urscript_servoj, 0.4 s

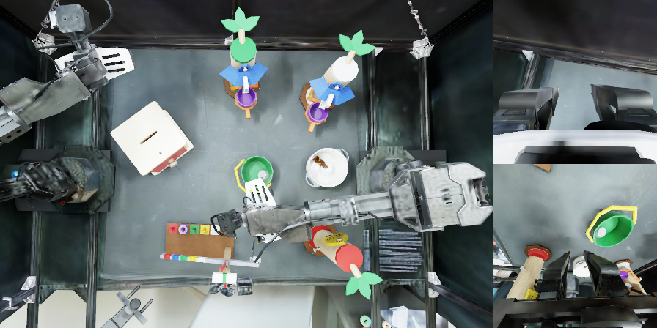R joints 10 18 0 -2 84 -6, -64 -92 112, 8 -22 -97, 95 30 1, 25. L joints 41 -19 32 40 59 -76, 296 306 204, 63 12 -77, 18 -98 -1, 34. Camera 2 -3 852, 6 -3 -100, 0 -100 3
servoj([0.1724, 0.3130, 0.0046, -0.0383, 1.4702, -0.1072]) # right
rq_move(166) # right
servoj([0.7212, -0.3315, 0.5652, 0.7009, 1.0356, -1.3184]) # left
rq_move(133) # left

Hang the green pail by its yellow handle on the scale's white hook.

servoj([0.3441, 0.4335, -0.0784, -0.4338, 1.4574, 0.5146]) # right
rq_move(167) # right
rq_move(132) # left
